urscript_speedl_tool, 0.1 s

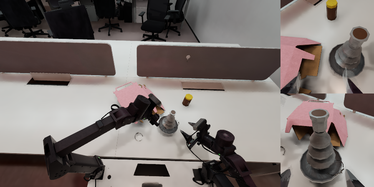R 261 632 286, -59 34 73, 78 0 63, 70. L 80 576 356, 58 63 52, 63 5 -77, 60. Camera 817, 1 77 64, 100 -2 0

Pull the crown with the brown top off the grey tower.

speedl(in_tool([-0.002, 0.011, -0.001, -0.06, 0.00, 0.01]), a=5) # right
rq_move(54) # right
speedl(in_tool([0.158, 0.110, 0.089, -0.54, -0.48, 0.34]), a=5) # left
rq_move(83) # left
